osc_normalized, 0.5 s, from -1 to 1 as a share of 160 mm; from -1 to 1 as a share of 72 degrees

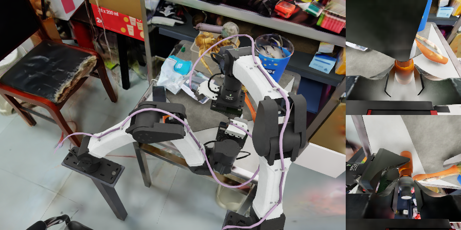R 316 -109 117, -2 0 -100, 99 14 -2, 37. L 313 -118 55, 100 5 0, 5 -100 0, 44. Camera -251 -122 854, 53 23 -81, 39 -92 0

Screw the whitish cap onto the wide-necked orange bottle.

[-0.001, 0.000, -0.103, 0.000, 0.000, 0.000, 0.33, 0.000, 0.000, 0.000, 0.000, 0.000, 0.000, 1.00]
